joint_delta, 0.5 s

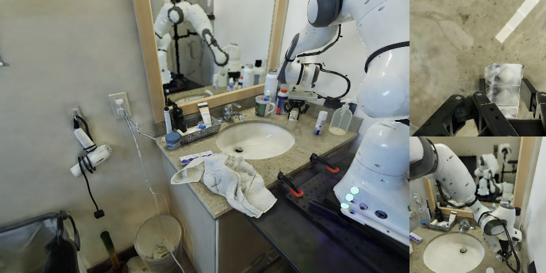R joints -19 44 -18 -106 23 147 -3, 506 -382 3, 1 -1 -100, 77 63 0, 45. Camera -103 602 523, 73 -45 -52, -54 -84 -3

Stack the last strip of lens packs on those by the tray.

R544367465357470502506475
